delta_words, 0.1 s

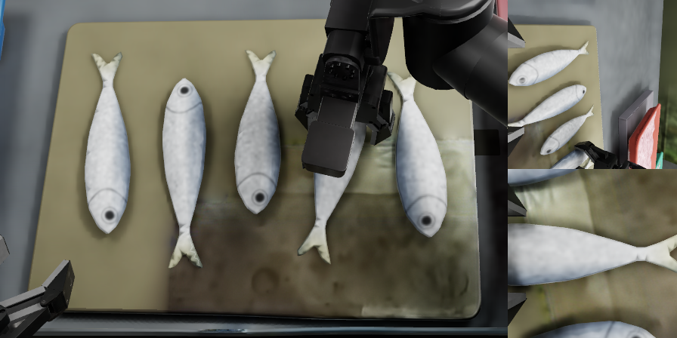R 32 799 305, -2 99 -10, -96 0 27, 74. L -294 660 120, 35 52 78, 93 -13 -34, 77. Camera 1624, -10 95 30, 99 10 0

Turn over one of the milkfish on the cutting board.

R down 2 near 1 tipaway 0 close 7 L right 12 up 3 away 3 tipright 3 close 1
